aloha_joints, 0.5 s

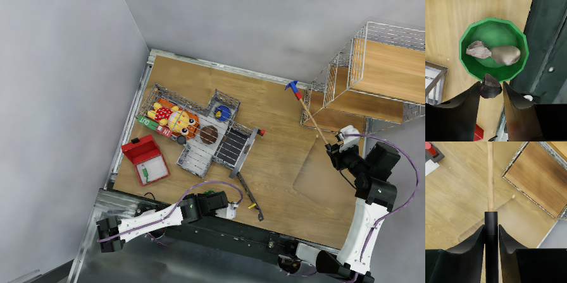R joints -6 94 103 -60 -26 -39, 403 -296 274, 62 37 -69, 62 -77 13, 18. L joints -62 71 53 -55 6 21, 107 103 98, 5 -31 -95, -99 -13 -1, 30. Camera 172 93 1117, 19 4 -98, 23 -97 0
[-1.076, 1.246, 0.928, -0.956, 0.102, 0.365, 0.37, -0.109, 1.635, 1.797, -1.042, -0.459, -0.682, 0.22]

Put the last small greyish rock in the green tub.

[-1.092, 1.256, 0.923, -0.921, 0.109, 0.351, 0.00, -0.112, 1.598, 1.755, -1.022, -0.497, -0.733, 0.00]
